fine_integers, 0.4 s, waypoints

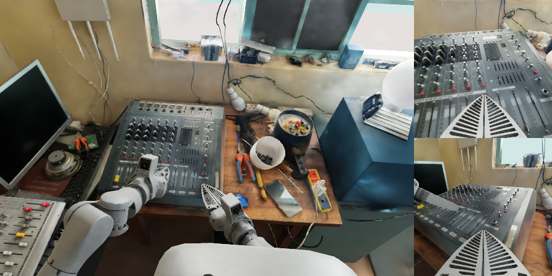R 456 43 117, 80 51 -31, 54 -84 0, 0. L 512 185 127, 77 -17 -61, -21 -98 1, 0. Camera 1 36 888, 66 1 -75, 5 -100 3
45611,4251,11715,-22105,-6443,-16107,0,51225,18501,12687,27218,-2806,13302,0

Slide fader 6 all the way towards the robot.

45582,4274,11349,-22115,-6438,-16064,0,48516,18775,12030,27285,-2843,13334,0
